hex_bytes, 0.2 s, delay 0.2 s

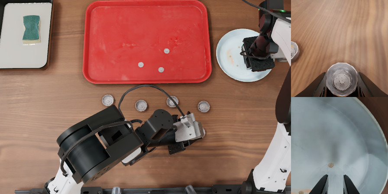R 319 881 380, -1 100 -1, 17 -1 -98, 17. L 148 900 171, 87 47 16, 19 -1 -98, 35. Camera 913, 0 95 30, 100 0 0

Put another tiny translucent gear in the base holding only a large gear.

800800800800800800D2E800800800800800800B08
